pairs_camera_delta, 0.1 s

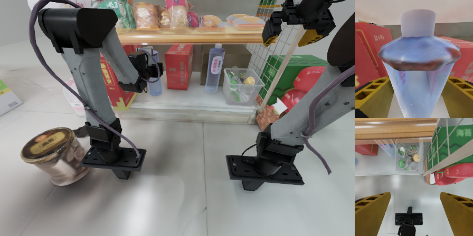R 340 -241 415, 8 35 93, 99 5 -10, 94. L -136 -281 694, 11 -63 77, 99 6 -9, 76. Camera 422, -2 -75 -66

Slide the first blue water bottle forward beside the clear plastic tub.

R: position x=+0 y=+0 z=+0 | L: position x=+20 y=-19 z=-64 rotation rx=+8.6 ry=+1.0 rz=-3.8 grip=-12
